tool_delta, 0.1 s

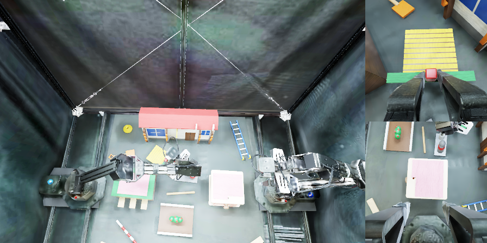R 308 896 206, -45 89 1, 1 0 100, 42. L -60 1182 350, -66 63 41, 55 3 83, 16. Camera 1238, 2 90 43, 100 -2 0

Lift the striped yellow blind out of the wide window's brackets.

R500500500500500500501 L484505513502499495484
